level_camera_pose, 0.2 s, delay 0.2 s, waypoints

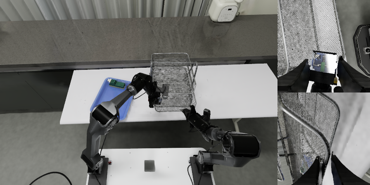R 269 860 447, -32 47 82, 15 88 -45, 12. L 94 779 478, 37 93 5, -20 13 -97, 36. Camera 956, -2 83 56, 100 2 0
R567715362468547582515588455012 L523695370537593505480513403036

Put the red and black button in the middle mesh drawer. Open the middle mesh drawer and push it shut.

R567716359468548582517588455000 L538696370539592508483516403000
